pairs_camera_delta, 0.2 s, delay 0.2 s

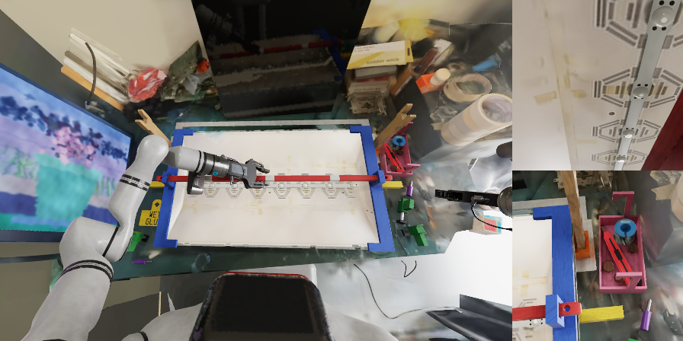R 470 58 514, 9 1 100, 99 7 -9, 31. L 27 21 664, 83 21 52, 1 -94 35, 35. Camera 750, -6 -35 -94

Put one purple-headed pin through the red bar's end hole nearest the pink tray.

R: position x=+25 y=+29 z=+86 rotation rx=-0.4 ry=+4.5 rz=+13.4 grip=+1 | L: position x=-25 y=-6 z=-16 rotation rx=+0.1 ry=+0.0 rz=+0.1 grip=+5
